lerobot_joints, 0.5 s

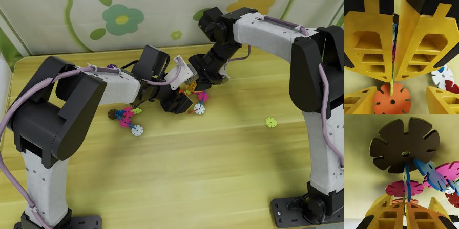R joints 24 132 103 -60 -33 91, 366 -47 44, -23 50 -83, -92 -39 1, 1. L joints -34 119 65 1 30 18, 347 -24 28, 17 -70 -69, -91 -38 17, 47. Camera -54 79 736, 43 -8 -90, -9 -99 4
{"right_j1.pos": 23.9, "right_j2.pos": 132.4, "right_j3.pos": 102.6, "right_j4.pos": -60.4, "right_j5.pos": -33.0, "right_j6.pos": 90.8, "right_grip.pos": 1, "left_j1.pos": -34.3, "left_j2.pos": 119.0, "left_j3.pos": 65.3, "left_j4.pos": 1.4, "left_j5.pos": 29.8, "left_j6.pos": 17.9, "left_grip.pos": 50}

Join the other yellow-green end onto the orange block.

{"right_j1.pos": 24.0, "right_j2.pos": 132.8, "right_j3.pos": 103.4, "right_j4.pos": -61.0, "right_j5.pos": -31.4, "right_j6.pos": 90.8, "right_grip.pos": 0, "left_j1.pos": -24.2, "left_j2.pos": 107.6, "left_j3.pos": 59.4, "left_j4.pos": -12.3, "left_j5.pos": 37.2, "left_j6.pos": 39.5, "left_grip.pos": 51}
